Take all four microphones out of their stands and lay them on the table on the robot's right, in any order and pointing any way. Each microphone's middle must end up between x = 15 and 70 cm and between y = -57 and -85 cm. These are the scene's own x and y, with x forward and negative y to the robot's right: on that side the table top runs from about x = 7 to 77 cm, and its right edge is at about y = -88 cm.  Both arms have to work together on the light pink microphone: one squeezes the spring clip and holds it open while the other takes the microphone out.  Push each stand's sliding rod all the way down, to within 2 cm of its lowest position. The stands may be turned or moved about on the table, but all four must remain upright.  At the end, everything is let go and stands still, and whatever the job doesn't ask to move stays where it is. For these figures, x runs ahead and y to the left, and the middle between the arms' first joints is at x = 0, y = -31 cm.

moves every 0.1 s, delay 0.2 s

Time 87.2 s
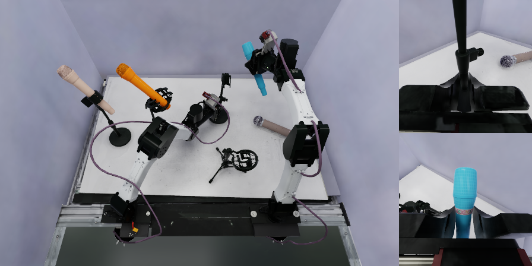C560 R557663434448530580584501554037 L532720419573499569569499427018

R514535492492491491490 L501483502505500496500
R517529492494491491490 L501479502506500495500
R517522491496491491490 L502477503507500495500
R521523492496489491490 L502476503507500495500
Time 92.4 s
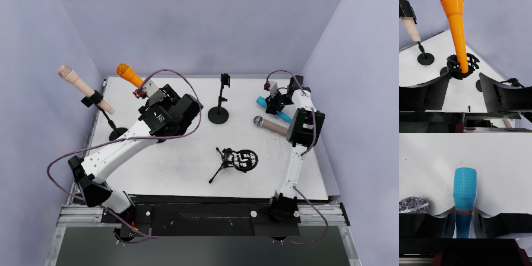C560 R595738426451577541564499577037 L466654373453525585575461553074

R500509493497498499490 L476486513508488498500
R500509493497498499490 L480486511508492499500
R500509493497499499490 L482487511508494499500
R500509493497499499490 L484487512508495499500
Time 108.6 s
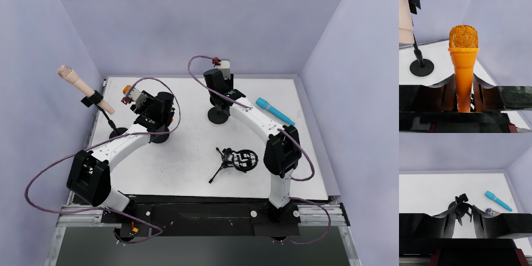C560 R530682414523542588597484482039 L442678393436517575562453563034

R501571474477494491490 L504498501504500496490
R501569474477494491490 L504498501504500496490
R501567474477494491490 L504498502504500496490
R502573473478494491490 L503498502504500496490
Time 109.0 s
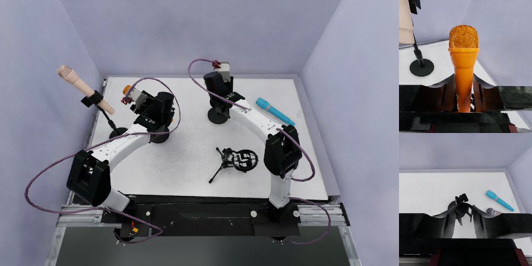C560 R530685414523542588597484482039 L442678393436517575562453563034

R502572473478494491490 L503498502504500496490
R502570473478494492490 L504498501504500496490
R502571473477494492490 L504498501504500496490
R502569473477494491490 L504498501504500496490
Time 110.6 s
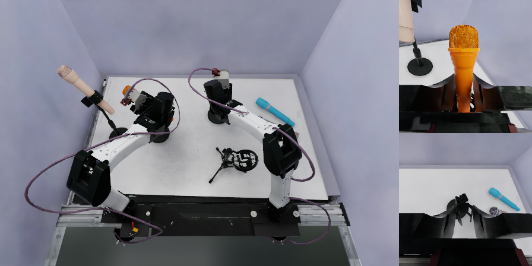C560 R530694413522541588597484483039 L442677393435516575560450563034

R503566473477495491490 L502498501
R503566473477495491490 L502499501
R503566473477495491490 L501499501
R503567473477495491490 L501499501
R503566473477495491490 L501498501
R503566473477495491490 L501499501
R500500500500500500490 L500500500
hold
R500502499
R500504499
R499502499499499500528 L492487499504499498490
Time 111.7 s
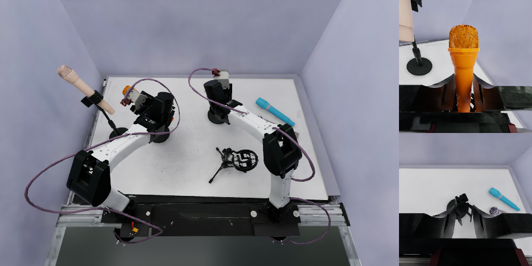C560 R530694413522541588597484483039 L442677393435516575559449562034

R498501500499499500528 L483475498508498497490
R498501500499500500527 L484474498507498497490
R498498502501500501500 L476467501507498498490
R496495504 L470459503506497499490
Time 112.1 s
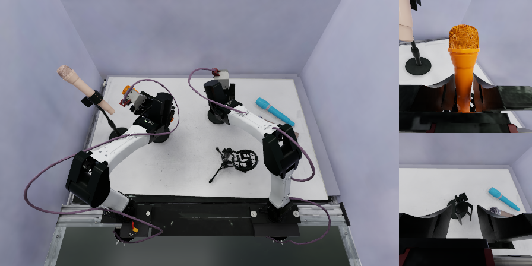C560 R530694413522542588597484483065 L442677393437517576559447561034

R492485495503499503500 L463451504506497500490
R489475486505499505500 L459446504506496501490
R489470472505494508500 L461445505505497502490
R492465460505490511500 L464450504504497504490
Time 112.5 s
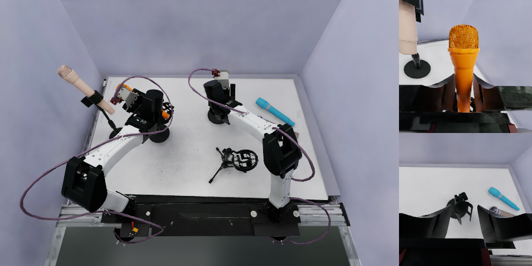C560 R530695413522542588597484483066 L436673394438517576557444559035

R497464462505489512500 L473459502502499504490
R498463469505486517508 L478458501503504504490
R497470474505482519508 L482452502505510503490
R498479476503478520506 L491449502508516502490
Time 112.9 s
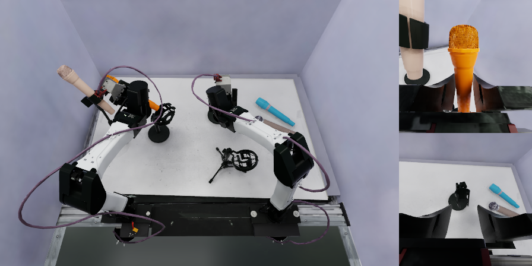C560 R529689402513542590599489491067 L427664397437516576556441558034

R499479479504476521500 L501448503511521501490
R497474485505475522500 L514452504513525501490
R494473485506473523500 L521457505513526501490
R492474485507472522500 L526463504513526501490
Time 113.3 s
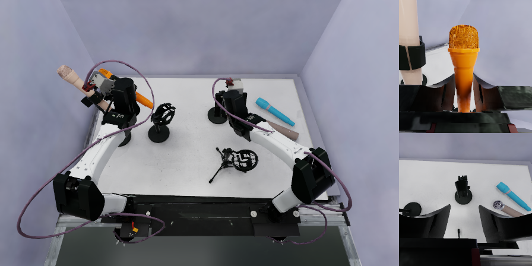C560 R532687394492544590600505507074 L425658398450515585562438547034

R491475484507471522500 L530468503513527501490
R489474483508470521500 L537469501514527501490
R488472482509470521500 L541468500515526501490
R487471482509471521500 L545466498516524500490
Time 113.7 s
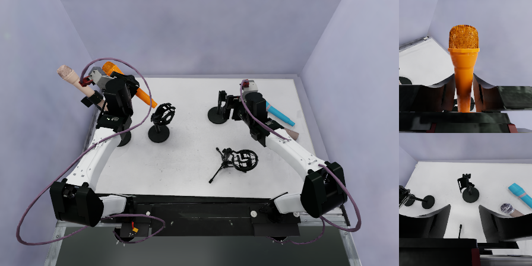C560 R536685390467539586594524525074 L434653399474510596568432525034

R487471481509473520500 L548466497517523500490
R486471483509476518500 L544467497516519500490
R487472483509478517500 L543469497515518499490
R489472483509479516500 L542472498515516499490
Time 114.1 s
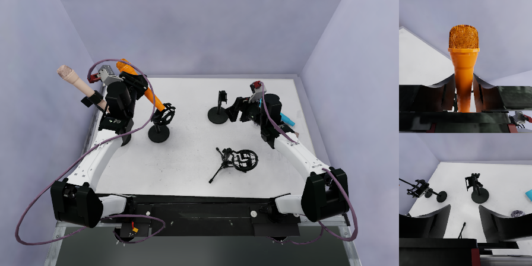C560 R537683387444530578582538544074 L447652400499504600570428504034

R491473484509480516500 L545477499514516499490
R492477487508484512500 L532482501511511500490
R492479487507484512500 L532484501511510500490
R493482487506483512500 L532482501512510499490
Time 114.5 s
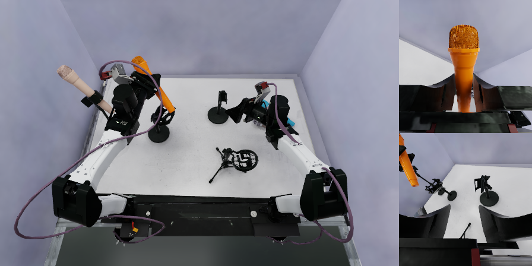C560 R536679384430518569568547556074 L461649398518497598566427486034

R495485487505482514500 L539482500514512498490
R496489489504485511500 L531483500512510499490
R494488487504485511500 L532484499512510498490
R494485486505484511500 L533482499513511498490
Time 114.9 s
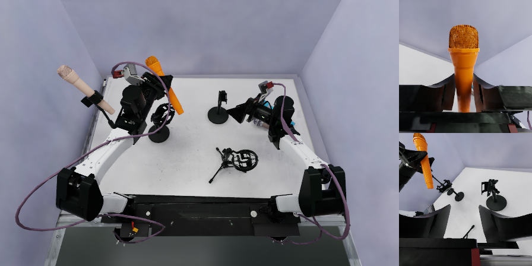C560 R536676382422509562558551564074 L471650398528493596563426476034

R496484485505482512500 L540482499514512497490
R498488488504485509500 L533484499513510498490
R497488486503485508500 L533483498513510497490
R496486484503483508500 L533479498514511496490
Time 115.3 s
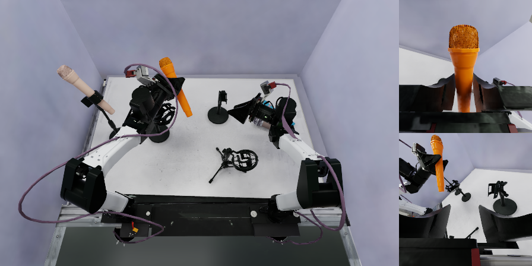C560 R535674381415499552543556571074 L485652398542489590557426464034

R496487484502482509500 L539478498515512495490
R498490487501485507500 L532479498514510496490
R497488487500485506500 L533474497515510496490
R496483487501486505500 L529466498517509494490
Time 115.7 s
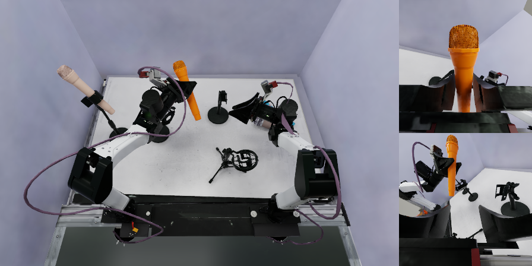C560 R534673379409492540528560575074 L496657397554486583550425456034

R496483489501486505500 L529463499518509493490
R497483492501487504500 L526466500516507494490
R497484493502490503500 L520467498515505495490
R494485494503493502500 L515466499514504495490
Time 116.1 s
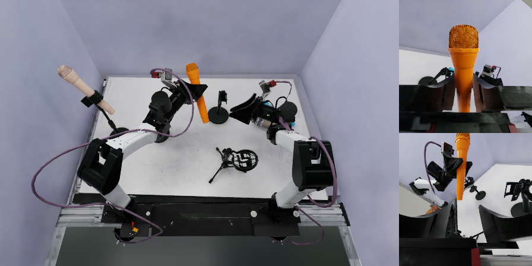C560 R533672376405488530515565575074 L507659396563482576542426448034

R492486496504495501500 L511465500514503495490
R491488499504496501500 L510467502513502495490
R490489500503496500500 L510470502512501495490
R489491500502497500500 L510472501512501496490
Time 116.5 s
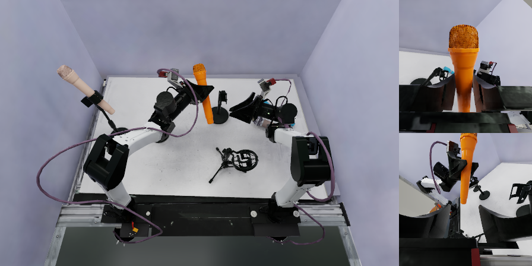C560 R533670375404486525510565575074 L512658395567479571537427443034

R490492501502497500500 L508471502512501496490
R490492502 L507471502512501496490
R491492503 L505470503512500496490
R494493504 L503470502511499496490
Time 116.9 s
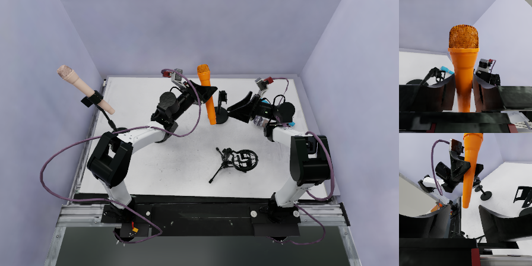C560 R530669375404485522507565576074 L516659395570477568534427440034

R496494504 L501471502511498496490
R497494504 L500470503511498496490
R497494504 L499471503511497496490
R497494504 L499472504510497496490
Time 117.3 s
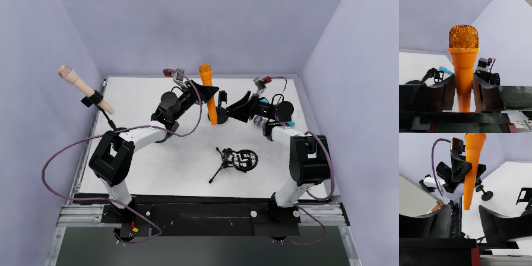C560 R529669375403486521506565576074 L517659394571476566532428439034

R497494504 L498472504510497497490
R497494504 L498473504510497497490
R497495503 L498473504510497497490
R499497503 L498473504510497497490
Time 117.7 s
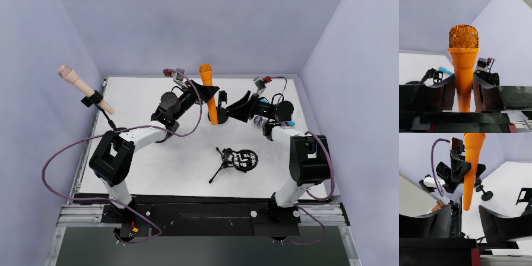C560 R529669375403486520506565576074 L518658394571475566532428439034

R500499502 L498473504510497497490
R500499502 L498473504510497497490
R500499502 L498475504509497497490
R500499502 L497483503507497498490
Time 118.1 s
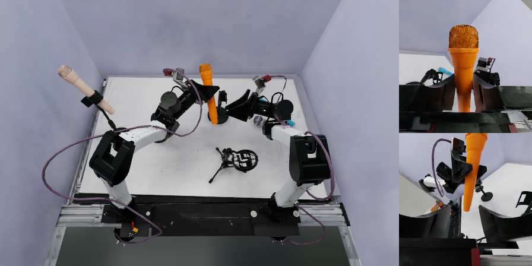C560 R528668375403485520506563577074 L518657394571474565531429437034

R500499502 L498493503504497500490
R500499502 L498500503
R500499502 L499502503
R500499502 L499502503
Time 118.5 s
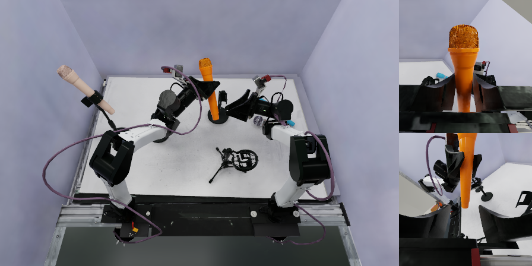C560 R528668375403485520506563577074 L518651394570467564530432433034

L499502503
L499502503
L499502503
L499502503
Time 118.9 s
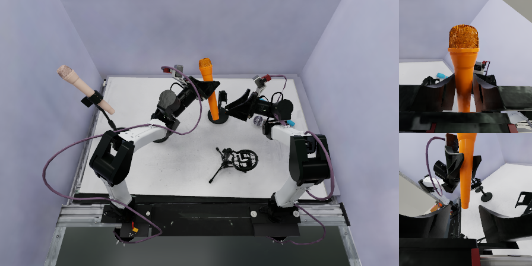C560 R528668376403485520506563577074 L518651394570467564530433433034

L499502502
L500501502
hold
hold
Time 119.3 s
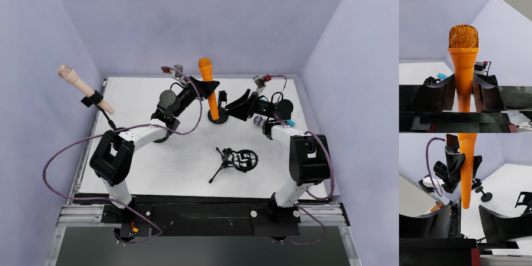C560 R528668376403485521507563577074 L517651395569467565531433433034

hold
hold
hold
hold
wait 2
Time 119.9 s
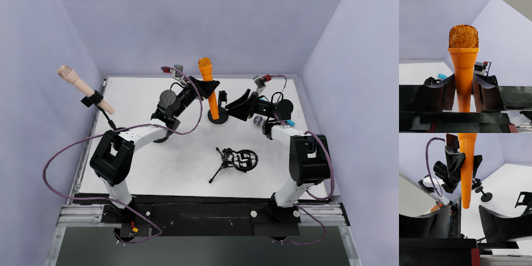C560 R528668376403485521507563577074 L517651395569467565532433433034

R492499503
R484499506
R472498510499499500500
R468499513
R476501512
R480502511
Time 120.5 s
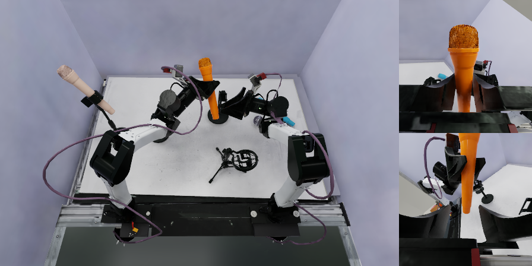C560 R522666377403485518505563578074 L517651395569467565532433433034

R483502510
R482500509
R485500507
R489500506
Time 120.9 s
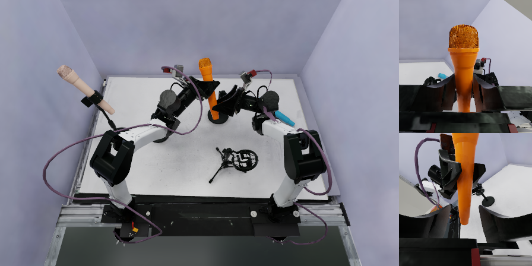C560 R515666380403485519505564577074 L517652395569468565532433433034

R492500505
R492499504
R491499502
R493499502
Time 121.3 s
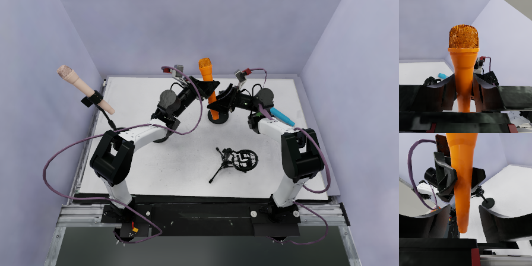C560 R511666381403485520506564576074 L517652395569468565532433433034

R496500501
hold
R502500498501499500460
R504499495501499500460
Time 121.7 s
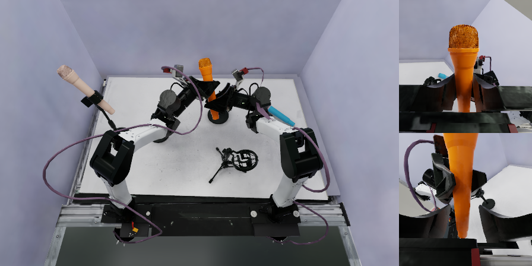C560 R509666382403485520506565576074 L517652395569468565532433433034

R504498495501499500460
R504499495501499500464 L500498499
R504499495500499500468 L500497497
R504499495500499500469 L500497498
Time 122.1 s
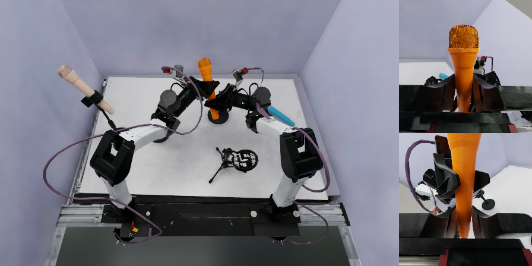C560 R508666382403485520506564576032 L517652396568469566533433434034

R504499495500499500469 L500497498
R504499495 L500497498
R504499495 L500497498
R504499495 L500497498
R503499495 L500497497
R502499494 L500497498
R502499495 L500497498
R502499494 L500497498
R502499495 L500497498
R502499495 L499497498
R502499495 L499497498
R502499495 L500497498
R502499495 L500498497
R502499495 L500497498
R501499496 L500497498
R501499497 L500497498
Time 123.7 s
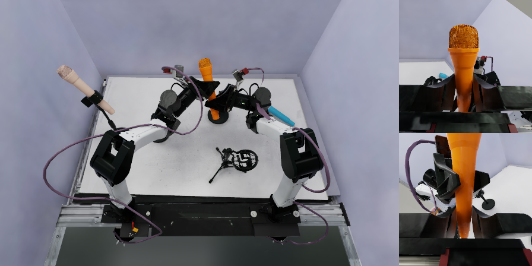C560 R509666382403485520506564576032 L518652396568469566533433434034

R500499497 L499497498
R500499497 L499497498
R500499498 L499498499
R500499498 L499498499
R500499498 L499497499
R500499498 L499497499
R500499498 L499497499
R500499498 L499497499
R500499498 L499497499
R500499498 L499497499
R500497502501499501490 L500498498500501499540
R499495506502500501490 L501499497500501499540
R499495506 L501500497500500500538
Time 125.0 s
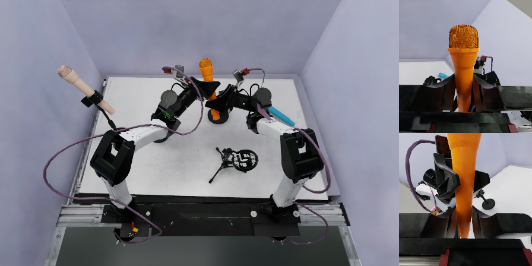C560 R509666381403485520506565576032 L518652395569469565532432434035

R499495510503502501490 L501504499
R508494517504504500490 L492510492498499502500
R518493524505505498490 L483514486498498503500
R528498526506508495490 L471519478498498504500
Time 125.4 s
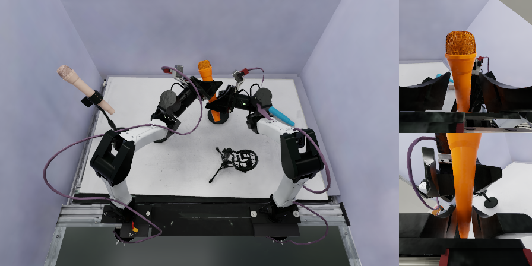C560 R509666379402486516503566575032 L518650395569466564530433432074

R533506525506511491490 L463519474498497506500
R532513519506511489490 L459516476499496506500
R530515511507511487490 L457516479499494508482
R529519507508511486490 L457519481498493510482
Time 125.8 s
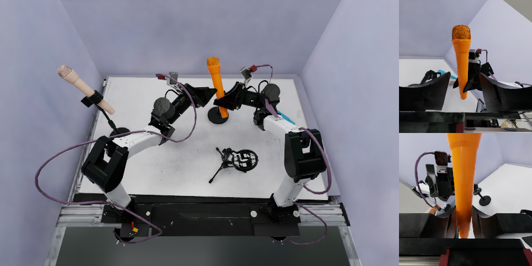C560 R519666385403490522510564576032 L511654387570468564531432433074

R529527505506511484490 L457525482497493512487
R520527505504509487490 L468527489495494512500
R521531505503509486490 L468532491494493514500
R524534504503509485490 L467537492492492516500
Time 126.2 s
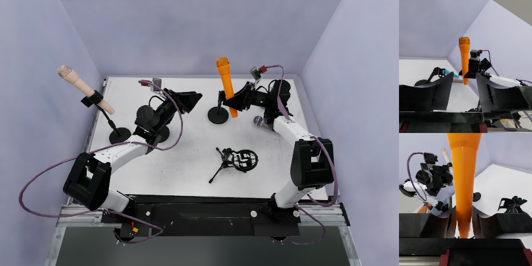C560 R528668385404499530524557579032 L498651380567467566536436432056

R530536504503511483490 L459543490491491518500
R525529505503510486490 L467539493492492515500
R526530503503509485490 L467540494492493515500
R528533501503508483490 L466546495491493516500
